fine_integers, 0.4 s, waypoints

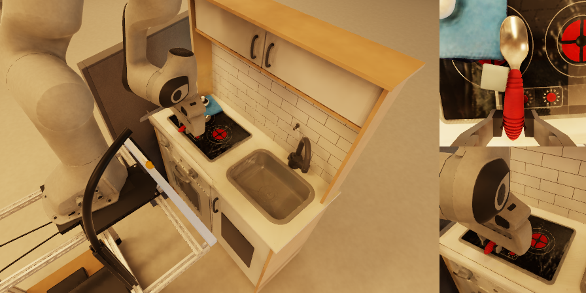R 320 60 24, -8 1 -100, -7 -100 0, 22. Camera -4 -538 687, 41 51 -76, 78 -63 0
31981,5985,2422,-31322,1071,1267,2244

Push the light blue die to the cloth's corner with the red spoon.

32817,3257,3006,-31277,2516,530,1268
